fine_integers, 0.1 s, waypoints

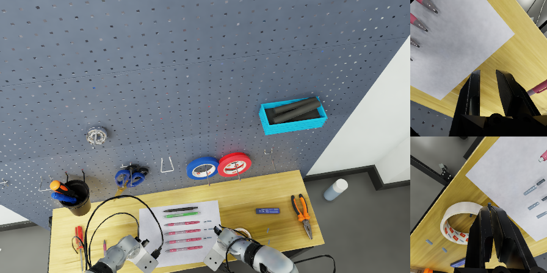R 252 -119 43, 7 0 -100, 65 76 4, 3. L 242 175 50, 8 2 -100, -73 68 -5, 19. Camera 73 -33 1132, 49 -3 -87, -5 -100 1
25160,-11863,4302,10686,28865,358,301,24229,17547,5016,-12186,28089,-267,1937

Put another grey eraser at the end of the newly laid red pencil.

25481,-9218,4294,14616,26859,997,0,24014,22112,4804,-9023,29354,-136,1962
